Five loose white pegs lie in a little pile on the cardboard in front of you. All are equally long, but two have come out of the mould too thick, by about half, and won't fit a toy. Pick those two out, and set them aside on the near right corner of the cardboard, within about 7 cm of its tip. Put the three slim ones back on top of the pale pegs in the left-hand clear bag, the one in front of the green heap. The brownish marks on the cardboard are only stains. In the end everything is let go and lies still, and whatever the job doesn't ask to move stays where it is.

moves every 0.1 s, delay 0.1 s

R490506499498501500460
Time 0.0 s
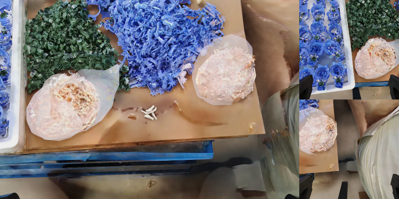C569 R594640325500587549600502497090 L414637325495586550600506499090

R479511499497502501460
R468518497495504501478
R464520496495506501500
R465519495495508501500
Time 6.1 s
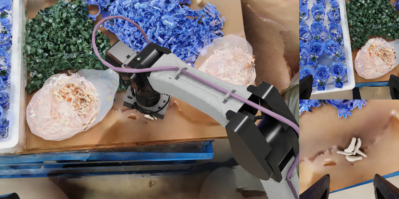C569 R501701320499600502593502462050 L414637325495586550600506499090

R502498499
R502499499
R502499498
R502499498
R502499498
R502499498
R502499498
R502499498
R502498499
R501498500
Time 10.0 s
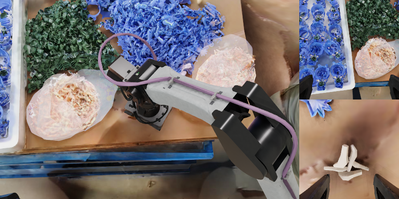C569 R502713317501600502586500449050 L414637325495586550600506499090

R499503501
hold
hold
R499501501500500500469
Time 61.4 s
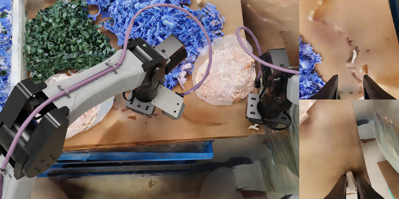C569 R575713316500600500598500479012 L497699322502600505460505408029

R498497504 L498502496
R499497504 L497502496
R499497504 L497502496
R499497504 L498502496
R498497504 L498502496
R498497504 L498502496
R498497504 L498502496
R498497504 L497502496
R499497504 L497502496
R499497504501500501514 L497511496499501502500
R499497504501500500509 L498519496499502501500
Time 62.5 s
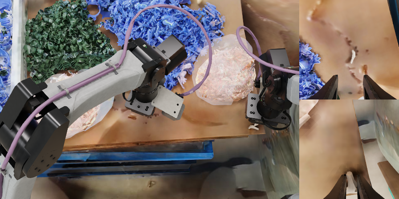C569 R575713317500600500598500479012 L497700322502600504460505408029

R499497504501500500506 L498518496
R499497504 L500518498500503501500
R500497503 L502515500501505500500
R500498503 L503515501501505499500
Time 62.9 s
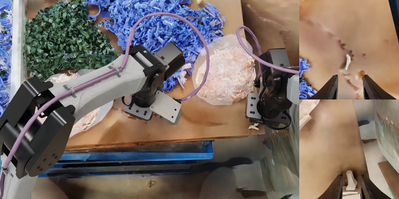C569 R575713317500600500598500479020 L496705320500600503459503409029

R500498503 L501515500500505500500
R500498503 L501513501500503500500
R500498503 L501511501
R500498503 L500510500
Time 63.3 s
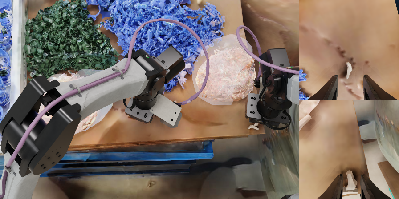C569 R575713317500600500598500479020 L496709321500600503456503410029

R500498503 L500507500
R500498502 L500507500500500500500
L500507500
L499506499
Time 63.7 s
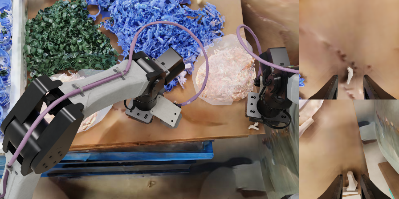C569 R575712318500600501598501479020 L497711321501600503456503410029

L499505499
L499503499
L499502499
L499502499
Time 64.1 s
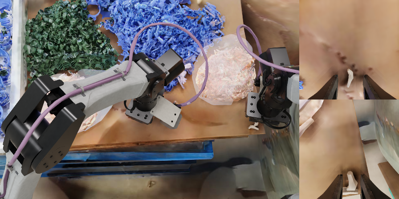C569 R575712318500600501598501479020 L497712321501600503456503410029

L499502499
L499502499
L499502499
L499502499
L499502499
L499501499
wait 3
L499500499500499500471
L499500499500499500471
L499500499500500500489
hold
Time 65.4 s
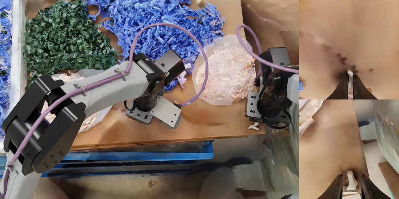C569 R575712318500600501598501479020 L497712321501600504456504410006

hold
hold
hold
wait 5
R500491501 L499489499
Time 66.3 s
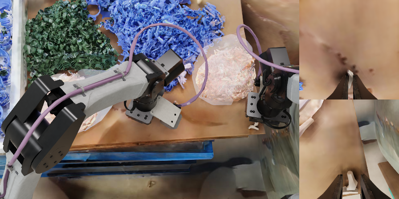C569 R575712318500600501598501479020 L497713321501600504456504410006

R500483500 L499477499
R500467500 L485463501503501501496
R500455499 L471449504507502501496
R500454498500500500500 L461450509511503499496
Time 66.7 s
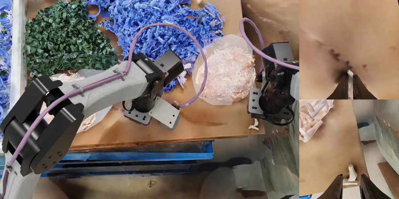C569 R575706319499600503598501479020 L494710319499600503456502410006

R500458496500500500500 L455460513512503499496
R501464493500500500500 L453476515511503500496
R501477492 L469486515510503500496
R501493491496500500500 L472487516511504499496
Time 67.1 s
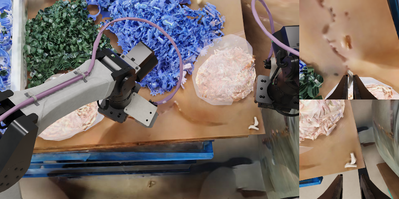C569 R575691321499600508598503479020 L479701320498599510455508411006

R501508490494500499500 L472485519513504497496
R501517490493500499500 L464483520514504497496
R501517492493500499500 L472483521512503497496
R501517492494500499500 L474485521513504498496
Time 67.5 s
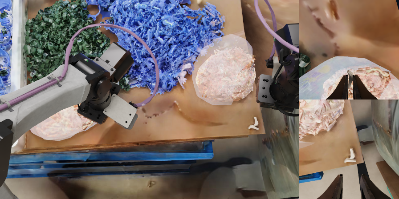C569 R575690320499600507598502479020 L467701322498599515453513413006

R501515493495500500500 L472489521513505498496
R501513494496500500500 L466492518513505498496
R501512495496500500500 L473490519512504498496
R500511496496500500500 L482493521513505498496
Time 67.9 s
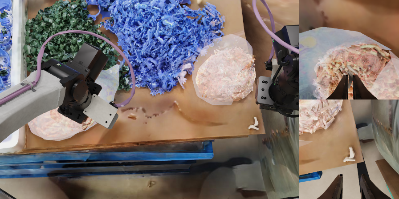C569 R575691319499600505598502479020 L456702324498598521451518414006

R500511496496500500500 L489497521512505498496
R500511496496500500500 L489500519511505499496
R501511496496500499500 L490497520511503499496
R501511496497500499500 L497495519510502498496
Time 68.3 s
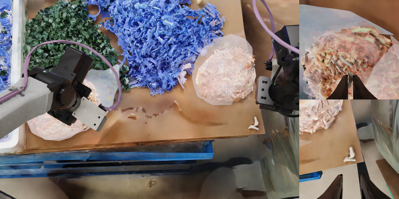C569 R575691319499600504598502479020 L450705325499597525448521417006

R501509496 L502494519510501497496
R500508497 L504495517509501497496
R500507497 L503495515508500498496
R500507497 L503496514506500498496
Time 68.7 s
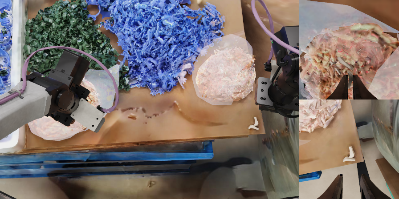C569 R575692319499600503598501479020 L449707326500596528447524419006

R501507497 L504496513505499498496
R501506498 L504498512505499498496
R501506498 L503498510504499499496
R500506498 L502498509503499499496
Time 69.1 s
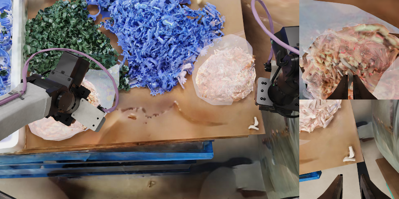C569 R575692319499600503598501479020 L450708327501595530447526419006

R500506498 L502496510503499499496
R500506498 L502495510503499499496
R501506498 L502495510503499499496
R501506498 L502495510503499499496
R500506498 L502495510503499499496
R500505498 L502495510503499499496
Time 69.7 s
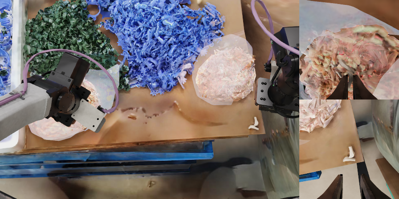C569 R575692318499600503598501479020 L450708327501595530447526419006

R500505498 L502495510503499499496
R501505498 L503495509503499499496
R500505498 L502495508
R500505498 L502495506
R500505498 L501497504
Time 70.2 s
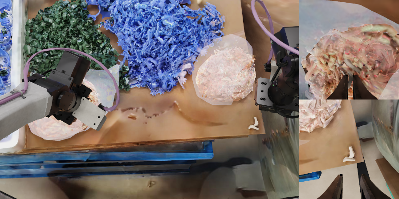C569 R575692318499600503598501479020 L451708328501595532447528420006

R501505498 L501497503
R501505498 L501497503
R500505498 L501497503
R500504499 L501497503
R500504499 L501497503
R500504499 L501497503
R500504499 L501497502
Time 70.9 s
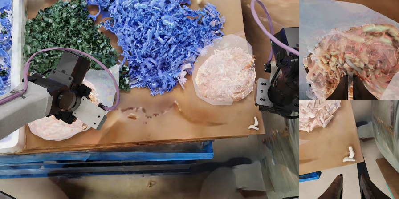C569 R575693318499600503598501479020 L451708329502595532447528420006

R500504499 L500498501
R500504499
R500504499
R500503499
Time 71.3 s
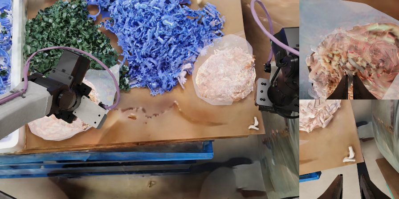C569 R575693318499600503598501479020 L451707329502595533448529420006

R501502499
hold
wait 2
L500499500500500500514
L500499500500500500509
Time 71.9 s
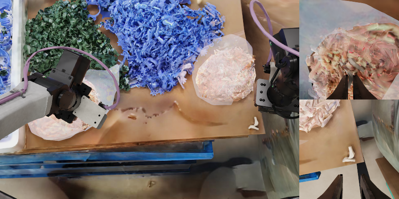C569 R575694318499600502598501479020 L451707329502595533448529420006

L500499500500500500506
hold
hold
hold
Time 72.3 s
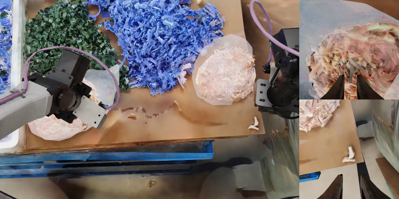C569 R575694318499600502598501479020 L451707329502594533448529420014

hold
L500489499
L500477500
L495457495
L490442489
L485434482501501499500
